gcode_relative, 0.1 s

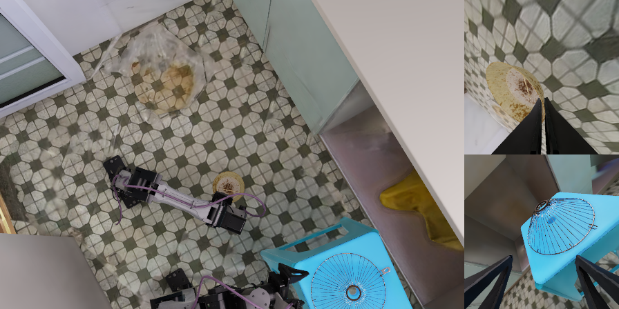R 337 -358 528, 87 -34 -36, -49 -69 -53, 89. L 284 -12 94, 30 26 -92, -73 -56 -40, 3. Camera 232 -166 2000, 8 15 -99, 86 -50 0

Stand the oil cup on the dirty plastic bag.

T1 G91 G1 X0.0 Y0.0 Z0.0 A0.0 B0.0 C0.0 S89.5
T2 G91 G1 X0.4 Y14.9 Z0.7 A0.1 B-0.1 C0.6 S0.0
